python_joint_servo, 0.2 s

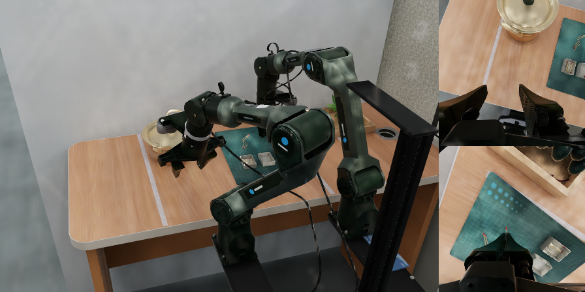R joints 12 119 -86 0 63 70, 395 -65 33, 3 1 -100, -85 -53 -3, 1. L joints 26 51 -29 -6 52 13, 168 219 112, 37 10 -92, 27 -96 0, 60. Camera -690 379 734, 81 -23 -54, -27 -96 0
right.servo_j([0.204, 2.074, -1.509, -0.002, 1.091, 1.224])
right.gripper.move(0.001)
left.servo_j([0.446, 0.881, -0.510, -0.102, 0.910, 0.231])
left.gripper.move(0.060)

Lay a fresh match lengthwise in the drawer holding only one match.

right.servo_j([0.230, 1.995, -1.419, -0.015, 1.049, 1.071])
right.gripper.move(0.000)
